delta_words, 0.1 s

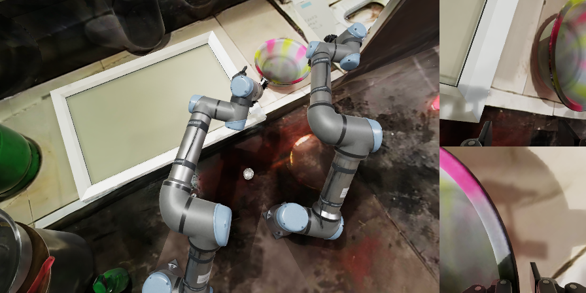R 497 1080 856, -32 94 11, 89 34 -30, 20. L 192 957 614, 38 82 42, 54 -57 61, 70. Camera 1263, 0 94 35, 100 0 0

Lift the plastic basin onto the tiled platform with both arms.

R right 2 down 1 away 8 cw 5 close 20 L left 2 up 20 near 17 tipaway 0
